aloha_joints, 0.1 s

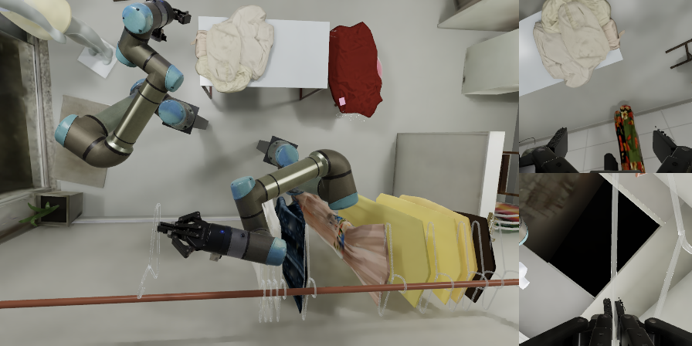R joints -142 -104 74 -153 -122 52, -279 78 1227, -10 99 2, -61 -8 79, 6. L joints 72 -127 111 -104 -82 -14, 374 355 785, 51 -2 -86, 3 100 -1, 88. Camera 4 -11 1910, -10 -14 -99, 35 -93 9
[1.250, -2.224, 1.942, -1.820, -1.437, -0.242, 1.00, -2.486, -1.808, 1.299, -2.668, -2.134, 0.910, 0.07]

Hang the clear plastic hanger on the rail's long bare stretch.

[1.250, -2.224, 1.942, -1.820, -1.437, -0.242, 1.00, -2.566, -1.755, 1.303, -2.572, -2.008, 1.006, 0.00]
